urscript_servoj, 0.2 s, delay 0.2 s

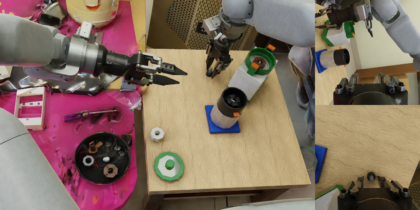R joints -144 -79 74 49 39 -8 -61, 628 -137 15, 1 -1 -100, 95 32 0, 32. L joints 125 57 -46 -87 -144 29 70, 446 33 240, -10 -98 -19, -16 -17 97, 45. Camera 3 205 869, 50 -16 -85, -9 -99 14
servoj([-2.5047, -1.3826, 1.2901, 0.8518, 0.6725, -0.1426, -1.0727]) # right
rq_move(170) # right
servoj([2.1822, 0.9880, -0.8104, -1.5137, -2.5090, 0.5015, 1.2294]) # left
rq_move(137) # left

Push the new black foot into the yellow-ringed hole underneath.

servoj([-2.5180, -1.3726, 1.3220, 0.8460, 0.6520, -0.1467, -1.0796]) # right
rq_move(134) # left
